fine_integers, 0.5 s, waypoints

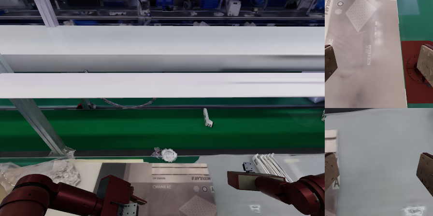R 530 -305 100, 54 -5 -84, -9 -100 1, 74. L 385 56 160, -1 -64 -77, -100 0 1, 74. Base. Head 0 42. Camera 270 -1 686, 74 -2 -67, -1 -100 1
53008,-30500,10037,29816,-1272,8721,7389,38491,5650,16035,18169,-18168,6500,7400,0,0,0,-1,7315

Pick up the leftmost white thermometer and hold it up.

53002,-30515,10036,29812,-1252,8716,7390,38493,5656,16011,18172,-18164,6499,7400,2332,1038,7,0,7305
